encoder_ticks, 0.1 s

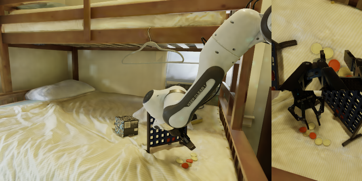R joints 5 33 -2 -108 -41 112 -26, 536 -121 169, -28 -62 -73, -84 53 -13, 41. Camera 189 596 572, 71 -68 -19, -69 -72 4
2100,2429,2022,817,1586,3326,1755,41

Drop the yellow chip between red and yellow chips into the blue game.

2124,2495,2016,862,1541,3289,1715,40
